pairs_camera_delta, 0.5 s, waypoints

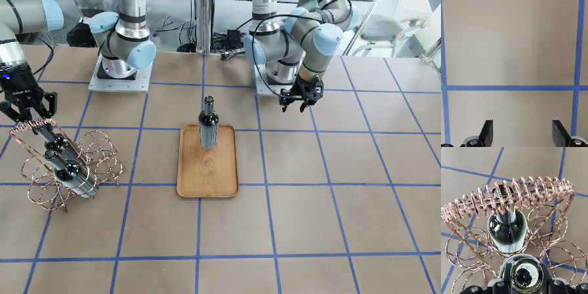R -488 -51 664, 11 86 49, -95 24 -20, 31. L 274 -143 919, -6 50 86, -100 0 -7, 64. Camera 825, 6 -50 -86

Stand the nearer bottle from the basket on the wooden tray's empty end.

R: position x=+10 y=-53 z=-105 rotation rx=+1.5 ry=-0.8 rz=+0.6 grip=-31 | L: position x=+0 y=+0 z=+0 grip=+1
